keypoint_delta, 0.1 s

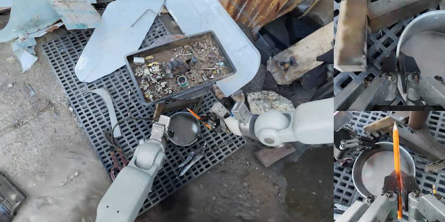R 244 838 279, -47 82 33, 59 2 81, 6. L 129 967 302, 30 71 64, 95 -17 -26, 5. Camera 1006, 12 93 34, 99 -13 0

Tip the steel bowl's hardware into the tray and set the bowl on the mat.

R498507500504500503498500494 L501504500496501501505500498
